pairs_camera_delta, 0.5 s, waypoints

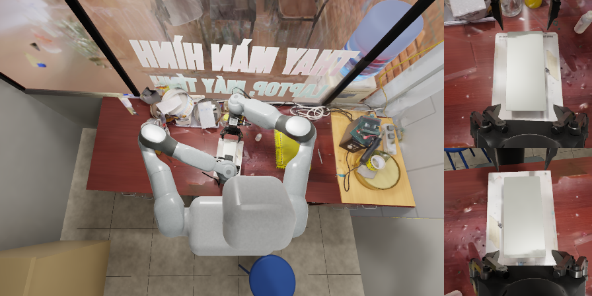R 53 -40 1296, -6 59 80, -99 -14 2, 89. L 34 104 1239, 4 -3 100, 99 14 -3, 89. Camera 1413, 1 -29 -96

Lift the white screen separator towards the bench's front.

R: position x=-3 y=+36 z=+44 rotation rx=-0.3 ry=+0.2 rz=-0.3 | L: position x=+1 y=-2 z=+61 rotation rx=-0.2 ry=-0.5 rz=-0.1
